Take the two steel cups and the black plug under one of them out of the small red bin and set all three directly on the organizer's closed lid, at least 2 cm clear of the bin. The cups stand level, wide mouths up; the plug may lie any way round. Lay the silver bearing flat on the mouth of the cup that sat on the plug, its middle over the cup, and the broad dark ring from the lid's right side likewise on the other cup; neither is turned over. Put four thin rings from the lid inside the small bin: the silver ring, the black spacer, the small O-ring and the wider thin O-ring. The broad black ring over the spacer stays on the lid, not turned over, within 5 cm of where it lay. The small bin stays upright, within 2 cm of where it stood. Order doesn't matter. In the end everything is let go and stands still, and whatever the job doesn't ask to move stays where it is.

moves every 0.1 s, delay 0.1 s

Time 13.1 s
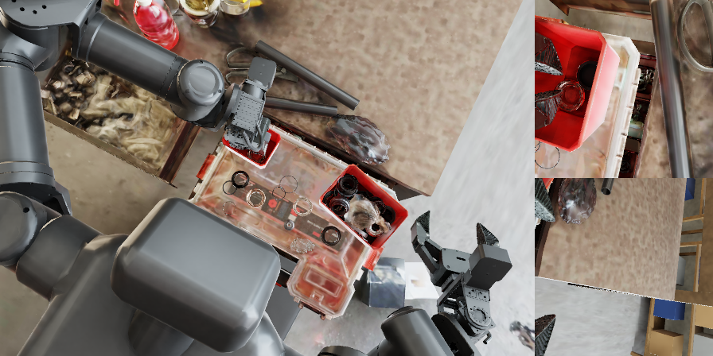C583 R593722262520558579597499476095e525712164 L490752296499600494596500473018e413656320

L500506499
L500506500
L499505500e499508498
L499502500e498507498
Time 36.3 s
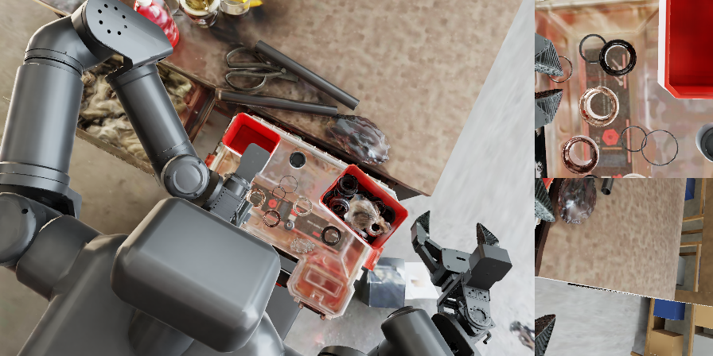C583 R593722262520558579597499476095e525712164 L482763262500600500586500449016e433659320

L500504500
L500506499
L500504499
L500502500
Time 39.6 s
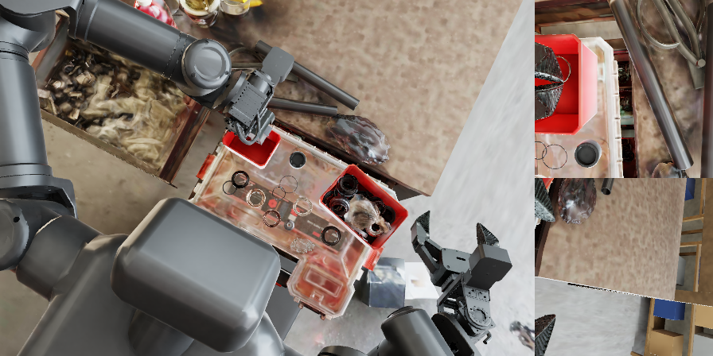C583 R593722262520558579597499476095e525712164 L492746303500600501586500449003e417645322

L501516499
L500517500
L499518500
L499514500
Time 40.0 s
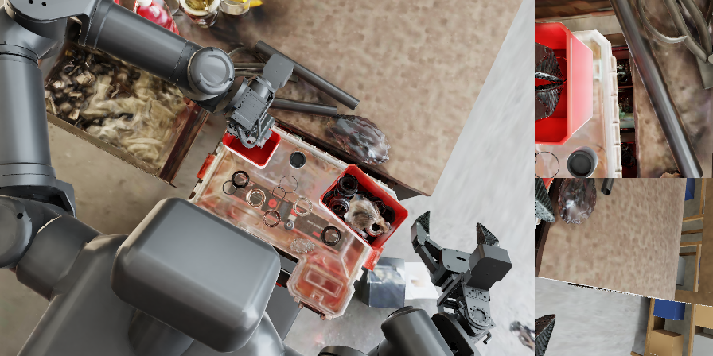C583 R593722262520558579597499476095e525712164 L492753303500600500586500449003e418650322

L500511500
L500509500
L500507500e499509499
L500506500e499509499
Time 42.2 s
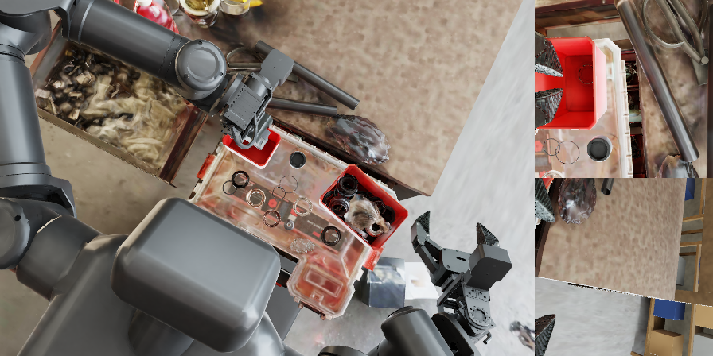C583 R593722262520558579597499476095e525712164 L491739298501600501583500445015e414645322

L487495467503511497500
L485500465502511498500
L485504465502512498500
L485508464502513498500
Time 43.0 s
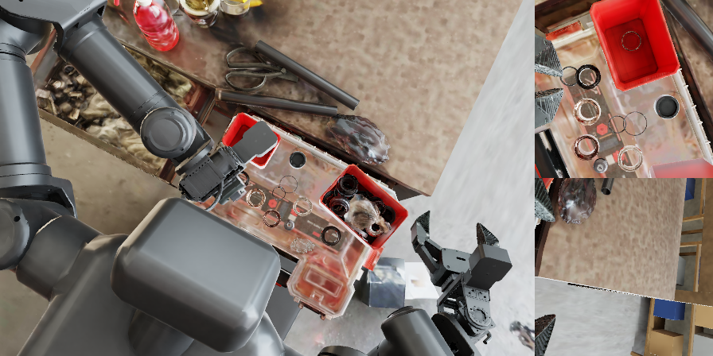C583 R593722262520558579597499476095e525712164 L482742275509599507564500423015e415646322

L495520493
L497516496
L500517500
L498517499
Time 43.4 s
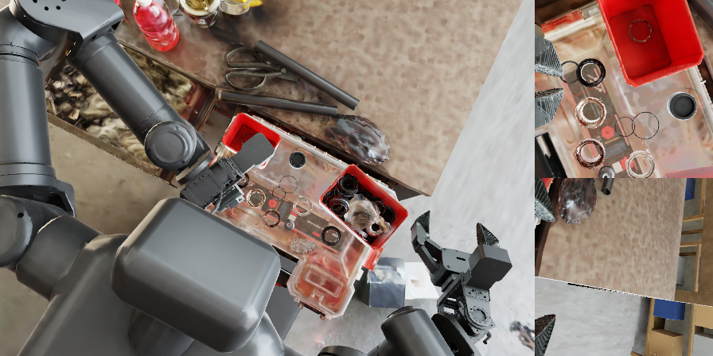C583 R593722262520558579597499476095e525712164 L481750273509599507563500422015e417651321

L499514499e507503500
L500511500e506501500
L500509502
L500507501
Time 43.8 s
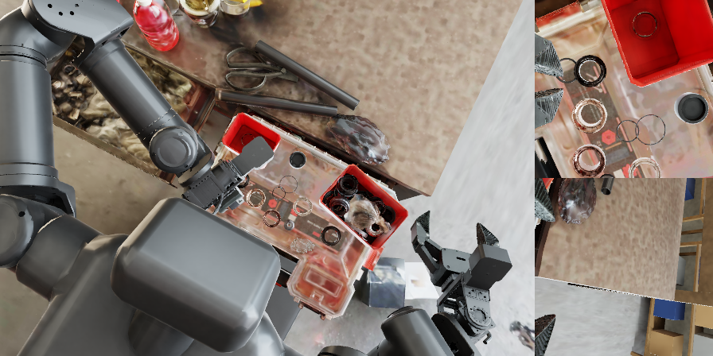C583 R593722262520558579597499476095e525712164 L481757272508599507563500422015e419654321

L499506500
L500505500
L500505500
L500505500
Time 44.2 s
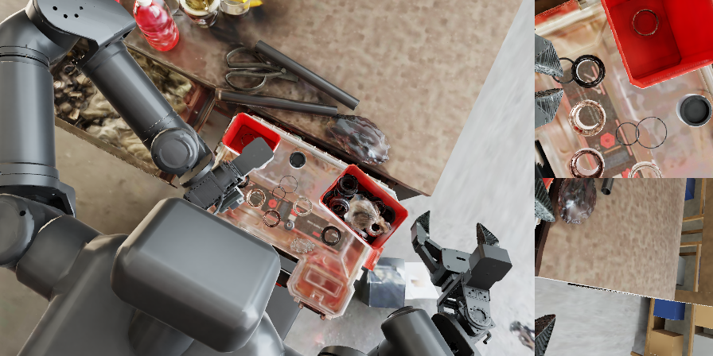C583 R593722262520558579597499476095e525712164 L481759273508599507563500422015e420655321

L500504500
L500502500
hold
hold
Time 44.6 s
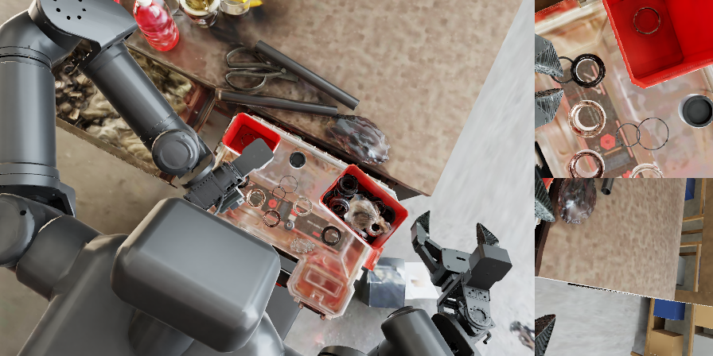C583 R593722262520558579597499476095e525712164 L481760272508599507563500422015e420656321

hold
L501502501
L501505500
L500504500
L499504500
L500504500
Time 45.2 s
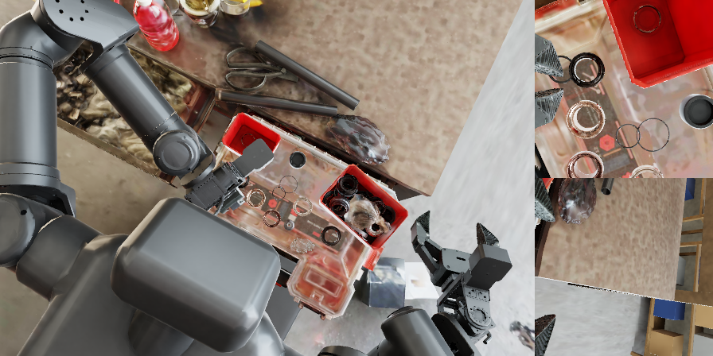C583 R593722262520558579597499476095e525712164 L481762272508599507563500422015e421656321

L499503500
L500503500
L500505500
L500504500
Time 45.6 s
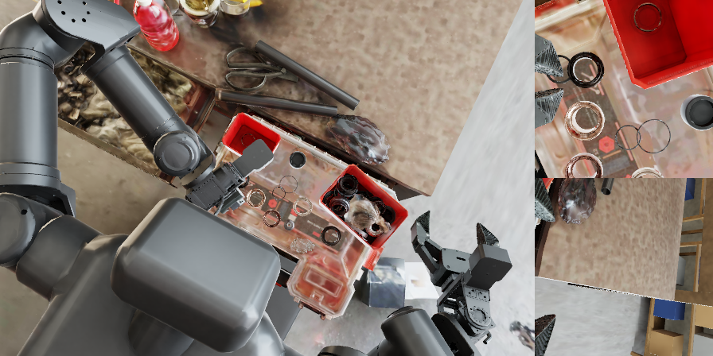C583 R593722262520558579597499476095e525712164 L481763273508599507563500422015e421657321

L499504500
L500504500
L500500500
hold
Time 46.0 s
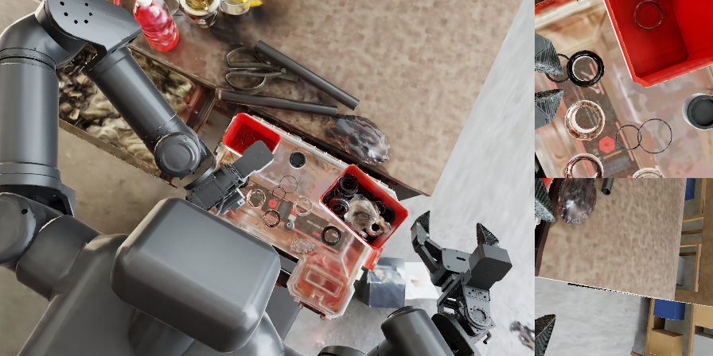C583 R593722262520558579597499476095e525712164 L481764272508599507563500422017e421658321

L500499500
L500498500
L499498500
L499498500
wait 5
L500500500500500500483
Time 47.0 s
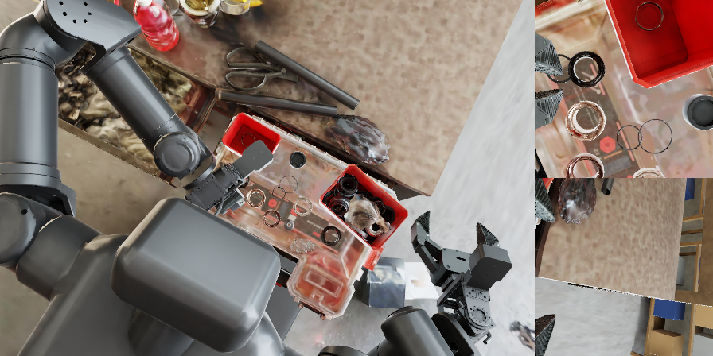C583 R593722262520558579597499476095e525712164 L481763272508599507563500422017e421657321

L500500500500500500483
L500500500500500500490
hold
hold
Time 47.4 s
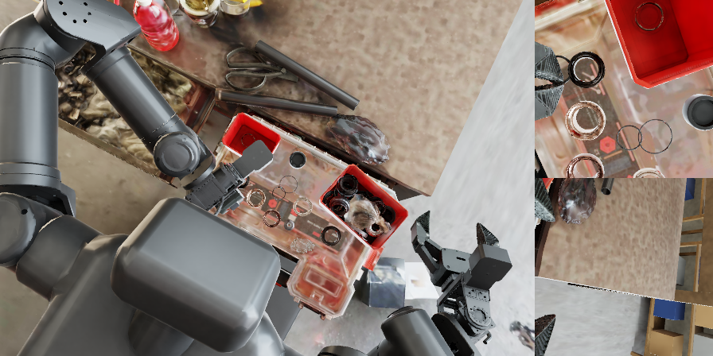C583 R593722262520558579597499476095e525712164 L481763272508599507563500422003e421657321

hold
L496497497
L492495494
L494478495
L497461498
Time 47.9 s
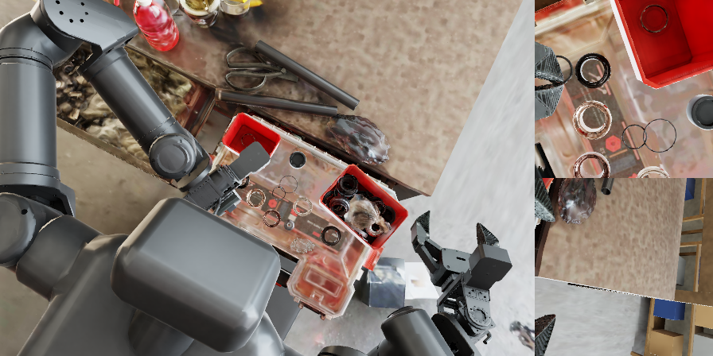C583 R593722262520558579597499476095e525712164 L479761271508599507563501423003e419656321

L504449502
L505447505
L514457520501500498498
L521467534501498498498
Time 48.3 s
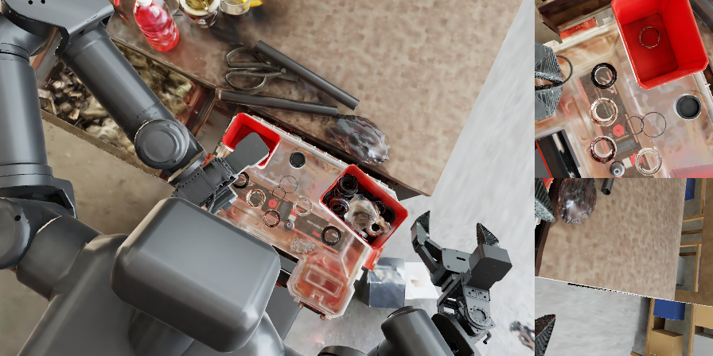C583 R593722262520558579597499476095e525712164 L478742271507600506563500423003e415646322

L524481541502496498498
L522491539502497498498e502482499
L518497533500497500498e505487500
L517502534501497500498
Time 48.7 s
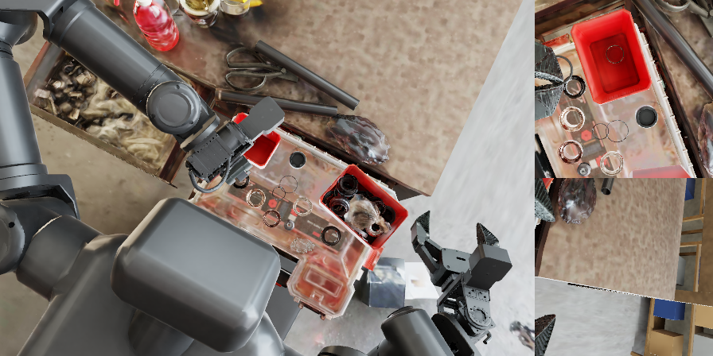C583 R593722262520558579597499476095e525712164 L486735285508599507566500425003e413638321

L518508533501497500498
L515510529500497500498
L509521517
L503532508
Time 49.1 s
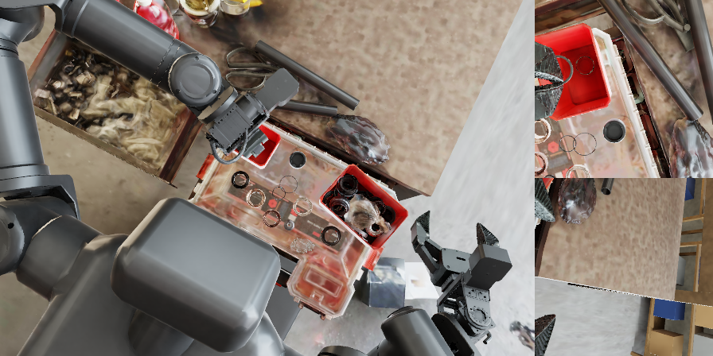C583 R593722262520558579597499476095e525712164 L493738297509599508569500428003e416637322

L499535502
L499522501
L499518500
L501518501
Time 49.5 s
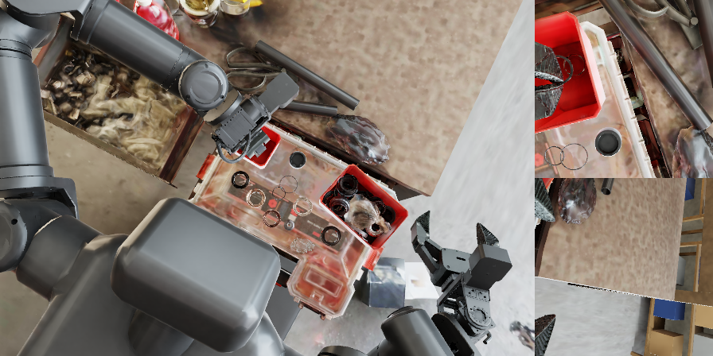C583 R593722262520558579597499476095e525712164 L493748299508599507569500428003e419642322

L499518500
L499515500
L499513500
L499510499
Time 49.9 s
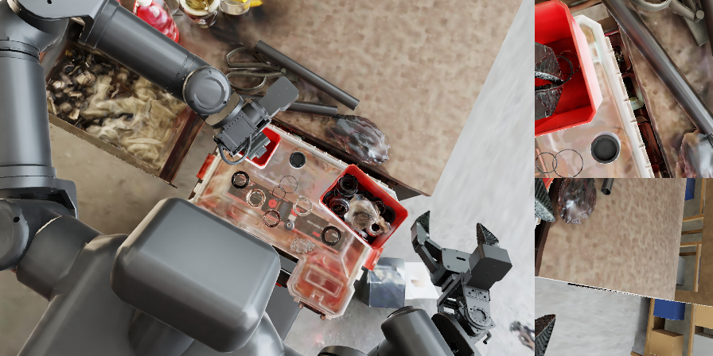C583 R593722262520558579597499476095e525712164 L494754299508599507569500428003e421645322

L500508500
L500507500
L500507500
L500507500
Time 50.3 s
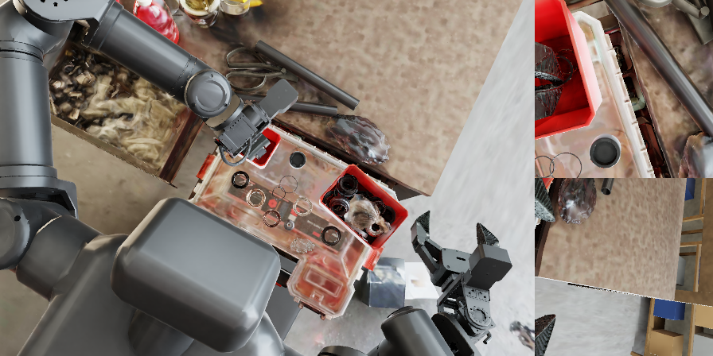C583 R593722262520558579597499476095e525712164 L493757299508599507569500428003e421647322

L500507500
L500506500
L500504500
L500502501
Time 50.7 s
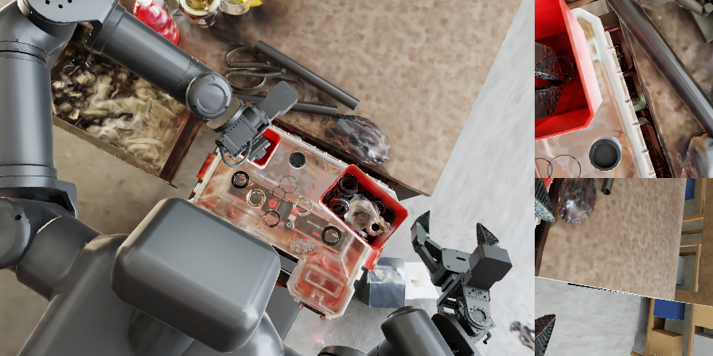C583 R593722262520558579597499476095e525712164 L493759299508599507569500428003e422648322

hold
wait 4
L500500500500500500514
L500499500500500500514
L500482500500500500511
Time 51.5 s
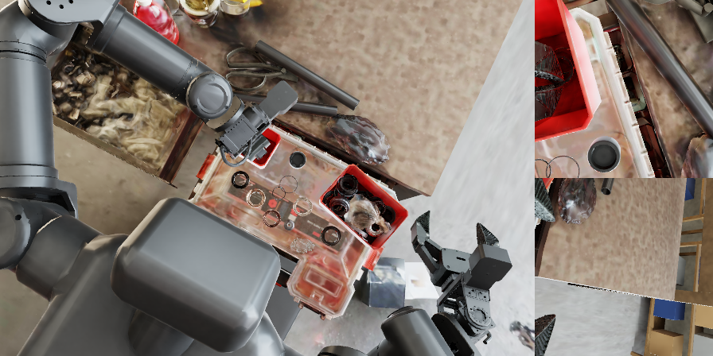C583 R593722262520558579597499476095e525712164 L494759299508599507569500428008e422647322

L500465499500500500505
L505450499
L506444498
L516459490500495500500
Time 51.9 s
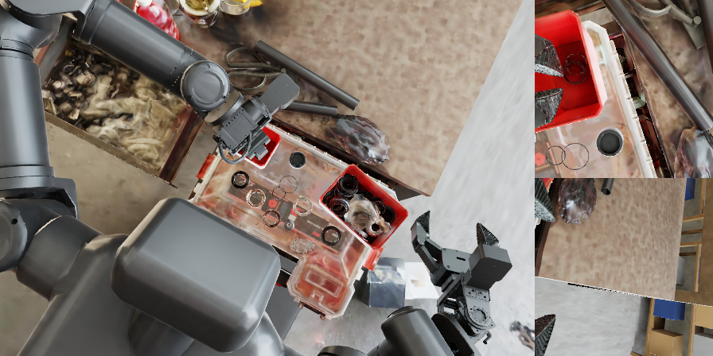C583 R593722262520558579597499476095e525712164 L493748298507600507570500428015e420642322

L525477482499489501500
L518490483498492501500
L517499482498492501500
L522504479498488501500e525520499
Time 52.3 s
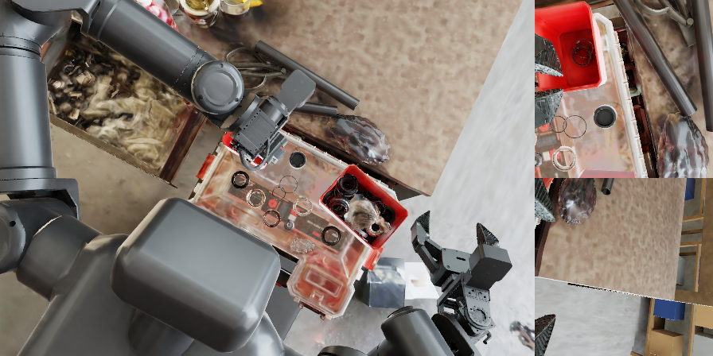C583 R593722262520558579597499476095e525712164 L501737292505600506578500437016e426639322

L524505475498489501500e527524497
L524507474496488502500
L526508474496487502500
L523507478497489501500
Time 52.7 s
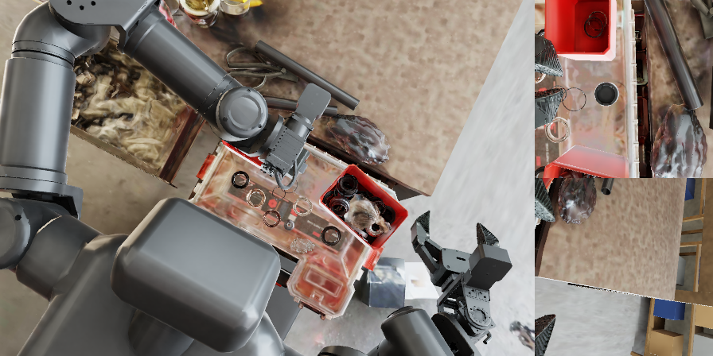C583 R593722262520558579597499476095e525712164 L509738285502600504587500450016e436645321

L516517482498493501500e518529492
L512526487499494501500e514535491
L509529486498495502500
L505524492498498501500
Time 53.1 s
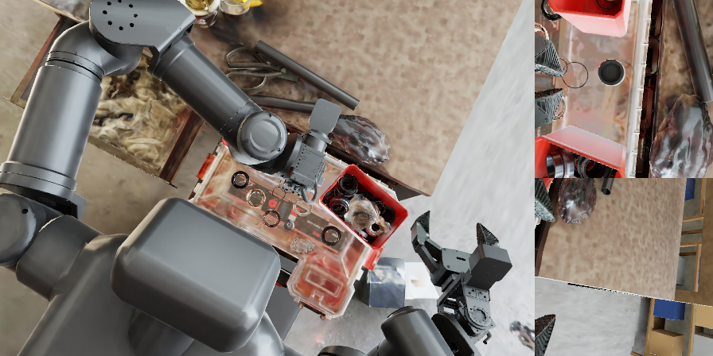C583 R593722262520558579597499476095e525712164 L518746277500600501593500462016e445656317

L501521498
L498518501e498517496
L499514500e498517496
L499512499
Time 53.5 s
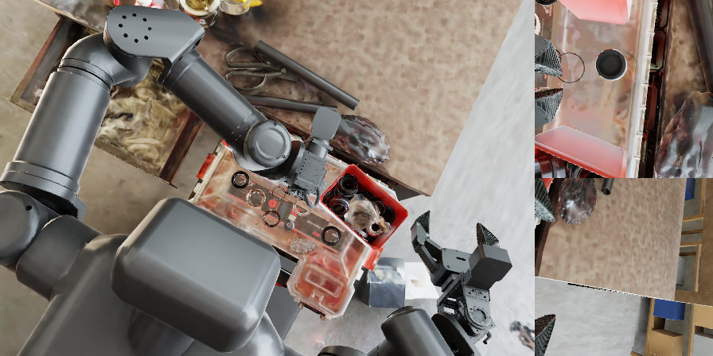C583 R593722262520558579597499476095e525712164 L519754276500600500593500463016e447662315

L499509500
L499507500
L499506499
L500506500
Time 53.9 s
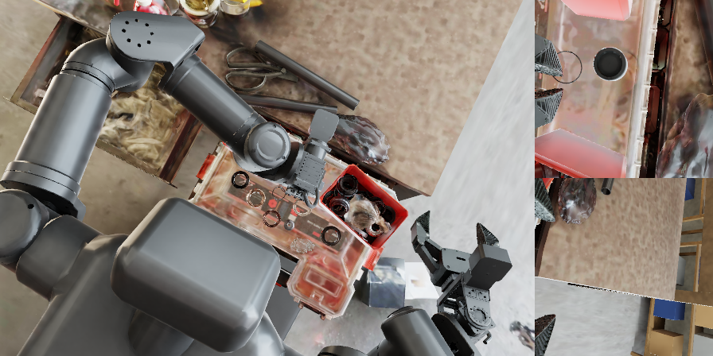C583 R593722262520558579597499476095e525712164 L518758276500600500593500463016e446665315

L500506500
L500505500
L499504500
L500502500e499506498
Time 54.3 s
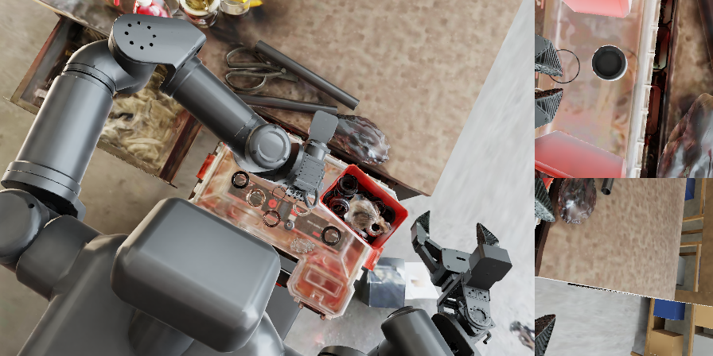C583 R593722262520558579597499476095e525712164 L518760276500600500593500463016e447666314

Le499505499
hold
hold
hold
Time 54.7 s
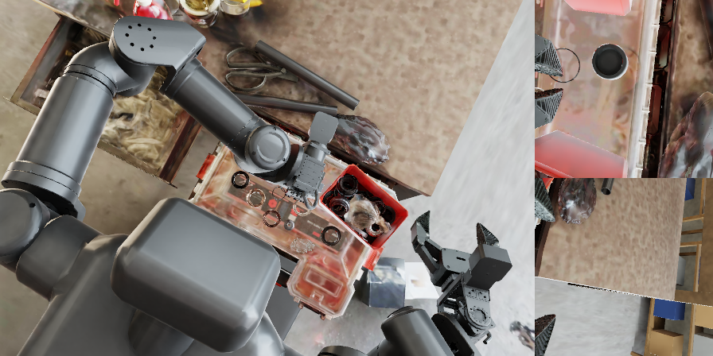C583 R593722262520558579597499476095e525712164 L518761276500600500593500463016e446667314

L499502501
L499504501500499500500
L499504500
L499505500
L500505501
L500506500
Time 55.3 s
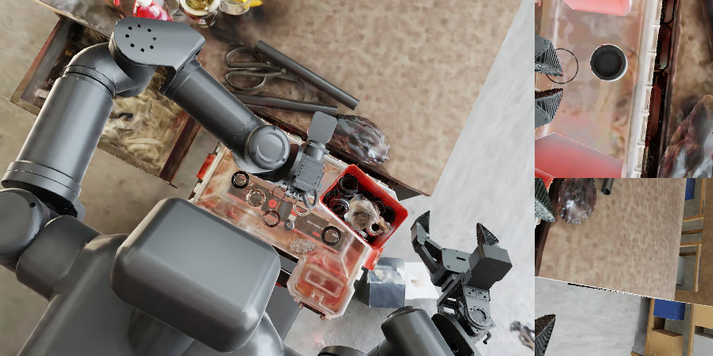C583 R593722262520558579597499476095e525712164 L518762276500600500593500464016e446668314

L500506500
L500506499
L500500500
L500500500
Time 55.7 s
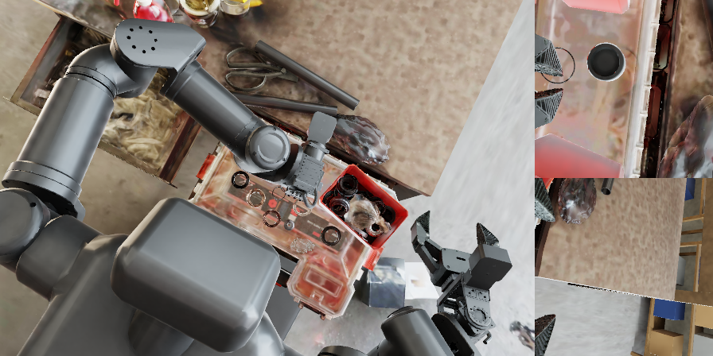C583 R593722262520558579597499476095e525712164 L518763276500600500593500464016e446669314

hold
hold
L500500500500500500484
L500500500500500500484
L499501500500500500490
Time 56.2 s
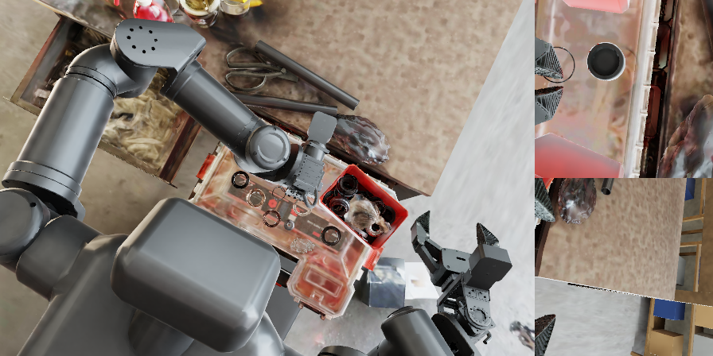C583 R593722262520558579597499476095e525712164 L519763276500600500593500464007e446669314

hold
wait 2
L503492503
L506483507
L508463507
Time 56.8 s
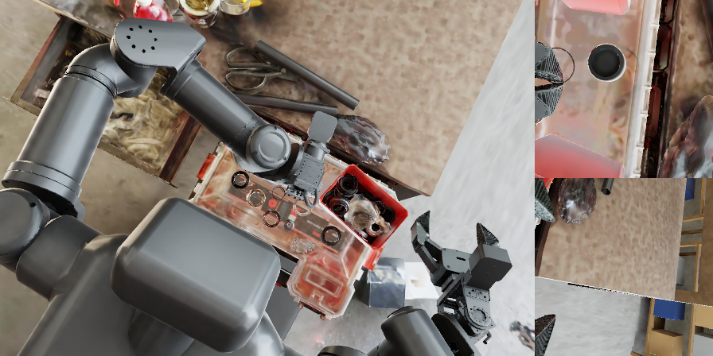C583 R593722262520558579597499476095e525712164 L518763276499600500593500464003e446668314

L505450504
L498447505
L490449510
L481467517
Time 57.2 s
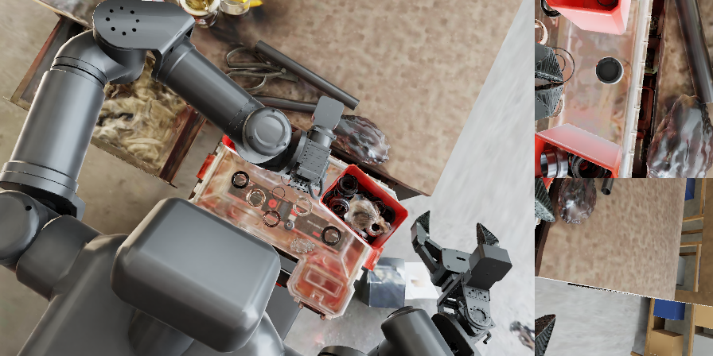C583 R593722262520558579597499476095e525712164 L518744279499600500593501464003e443660317

L477482520
L473491519
L473492519
L471494520
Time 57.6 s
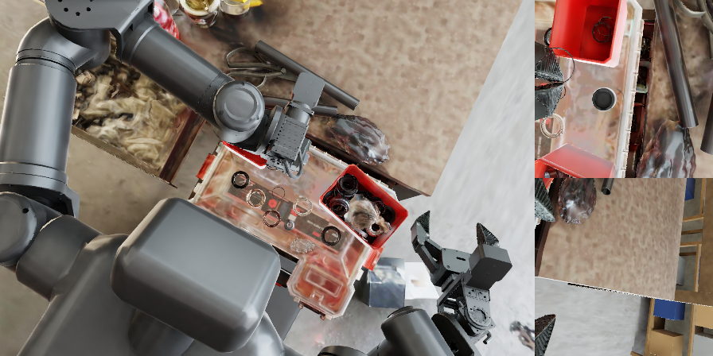C583 R593722262520558579597499476095e525712164 L508737287500600500593500464003e430655321

L472495520
L473500520e468487501
L473505520e469489499
L473506519
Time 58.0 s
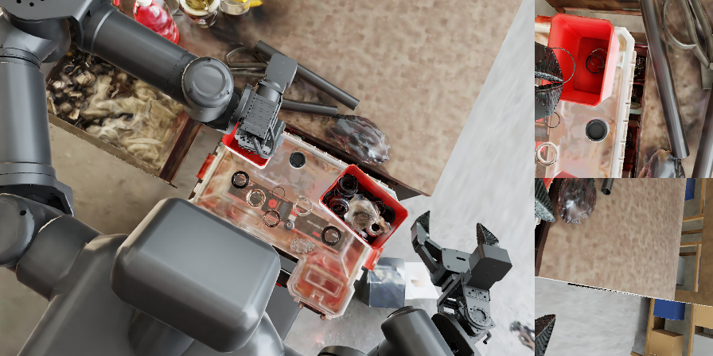C583 R593722262520558579597499476095e525712164 L496737295500600500593500464003e417651321

L484518511
L494529505
L495532501
L497520500
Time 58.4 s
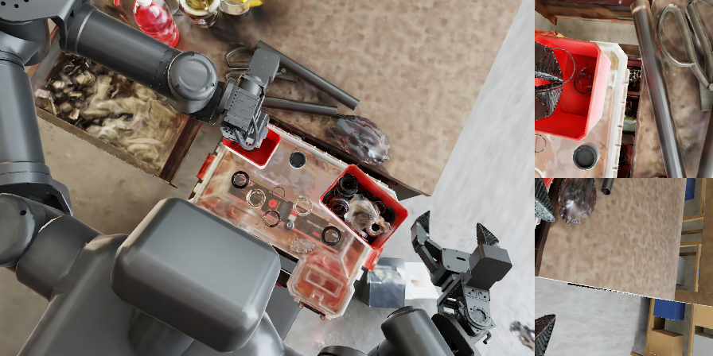C583 R593722262520558579597499476095e525712164 L490745300500600500593500464003e410652321

L499516499
L501516499
L500517498
L501513499
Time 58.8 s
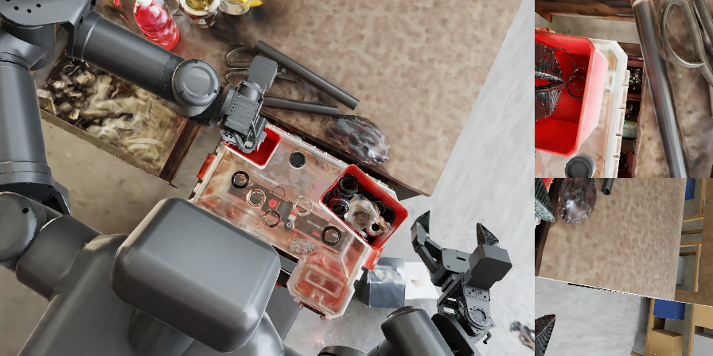C583 R593722262520558579597499476095e525712164 L489752300500600500593500464003e411656320

L501510500e506501501
L501508500
L501506501
L502505501
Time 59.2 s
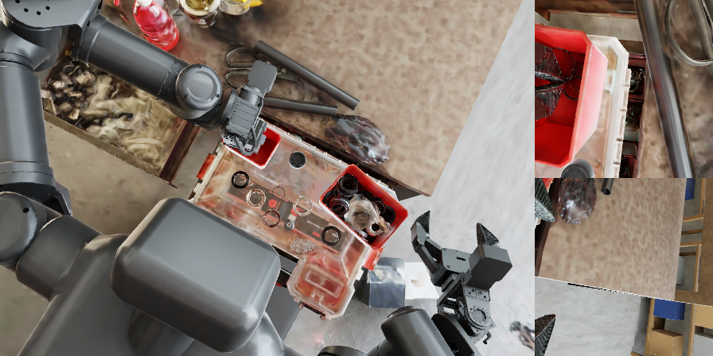C583 R593722262520558579597499476095e525712164 L489756299500600500593500464003e413657320

L502505500
L502505500
L502505500
L502503500
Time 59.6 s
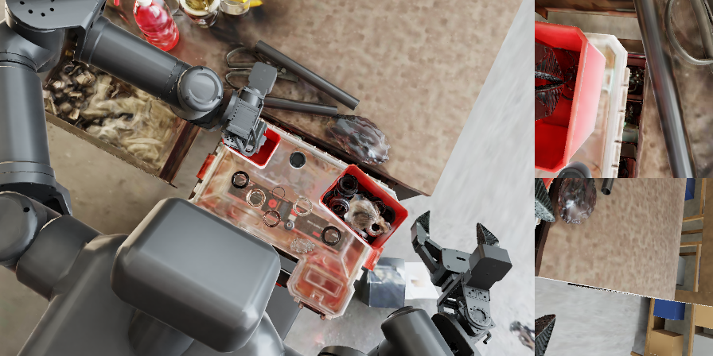C583 R593722262520558579597499476095e525712164 L489759300500600500593500464003e413657320

L502501500
hold
hold
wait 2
L501499501500500500514
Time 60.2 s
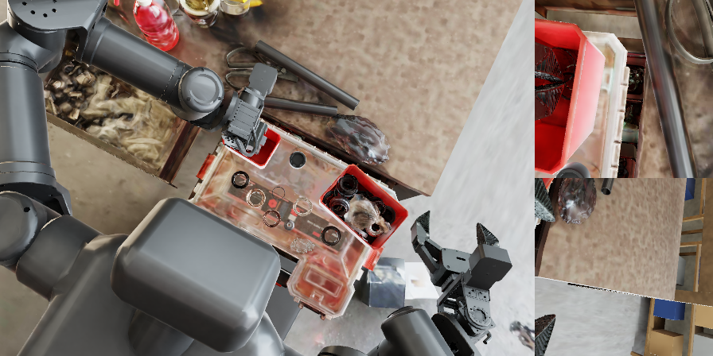C583 R593722262520558579597499476095e525712164 L489759300500600500593500464003e414658320

L500498501500500500514
L500484500500500500511
L500470499500500500505
L502457500
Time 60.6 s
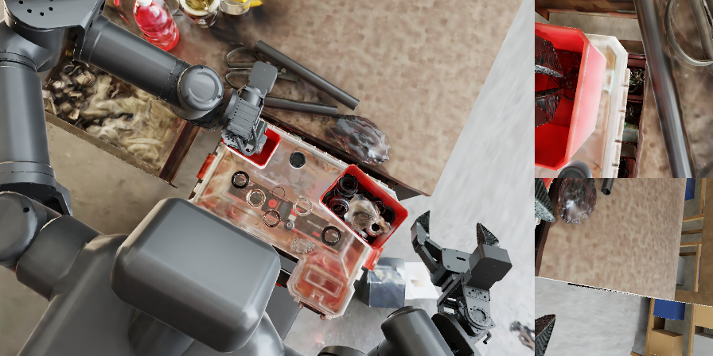C583 R593722262520558579597499476095e525712164 L489758300499600500593501464014e413657320

L502451500
L511456488501503499500
L518465475501506499500
L520482467500508500500
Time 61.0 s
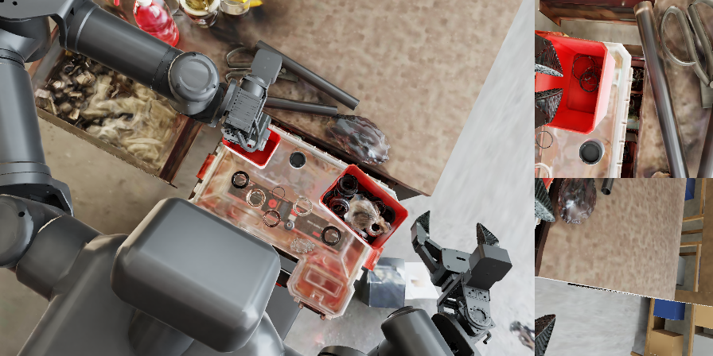C583 R593722262520558579597499476095e525712164 L492739296500600500593500463015e413650321

L519495468500507500500
L516501470500506500500
L515506470499507500500
L516511470500507500500
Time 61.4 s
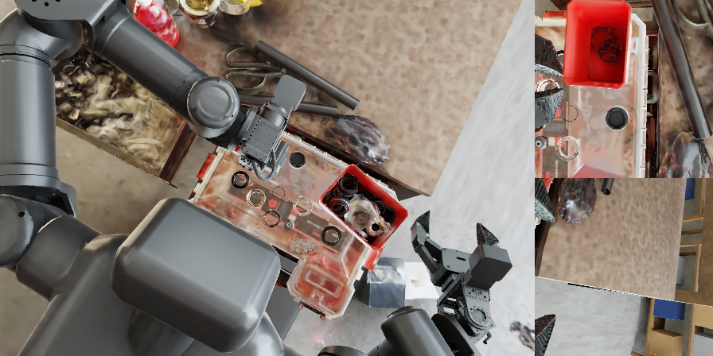C583 R593722262520558579597499476095e525712164 L499736286500600501589500455015e423650322

L514512474500506500500e531504496
L507522483499504501500e522506496
L503530494
L500532496
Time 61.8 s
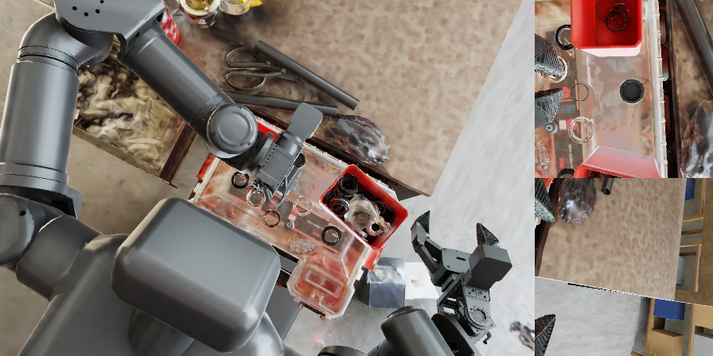C583 R593722262520558579597499476095e525712164 L505743276501600500585499448015e435653320

L499519496
L498515498
L500516500
L498517499
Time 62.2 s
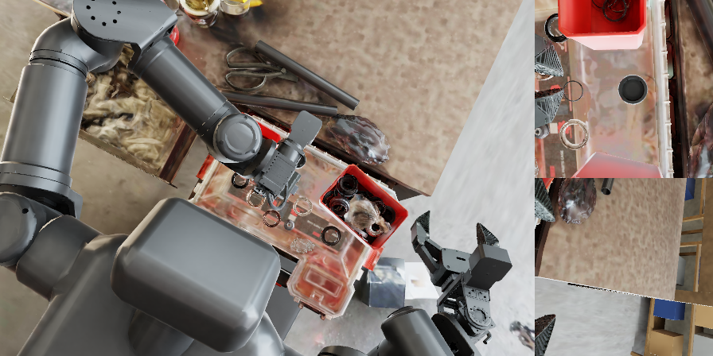C583 R593722262520558579597499476095e525712164 L505752275500600500585500448015e437657319

L498514499
L498511500
L499509500
L499507500
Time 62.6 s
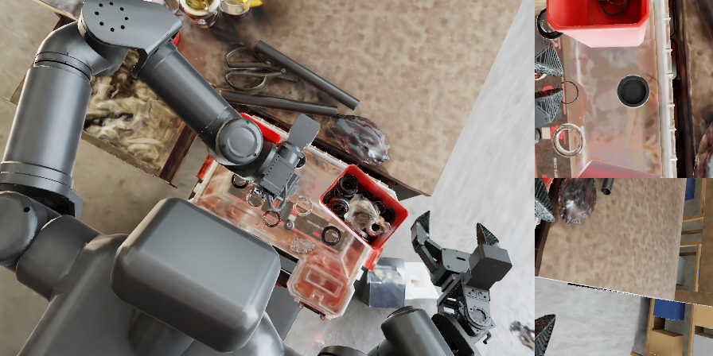C583 R593722262520558579597499476095e525712164 L505756275500600500585500448015e438659319

L499506499
L499506499
L499506499
L498506500
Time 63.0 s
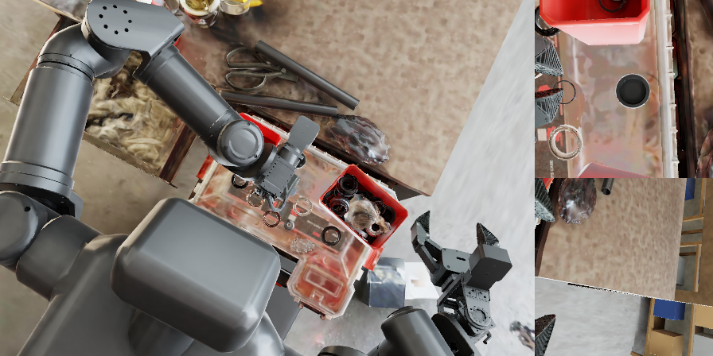C583 R593722262520558579597499476095e525712164 L505759275500600500586500448015e438661318

L498504500
L499502500
hold
hold
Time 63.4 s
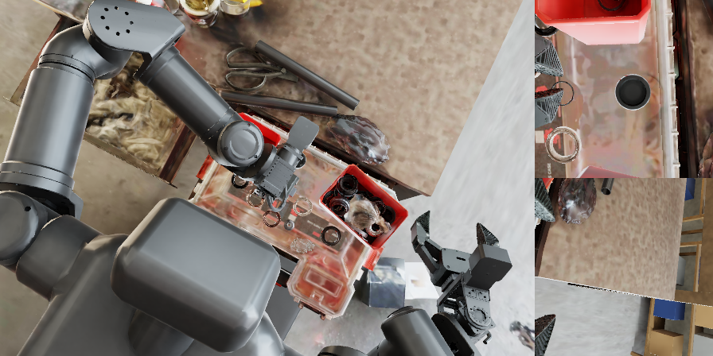C583 R593722262520558579597499476095e525712164 L505760275500600500586500448015e438661318

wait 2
L498502499
L498504499
L498504499
L499505500
L500505500
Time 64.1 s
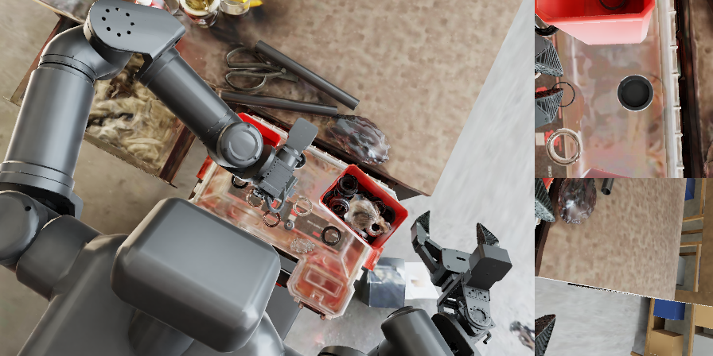C583 R593722262520558579597499476095e525712164 L504762274500600500585500448015e438662318

L499505500
L500505500
L500506500
L500506500
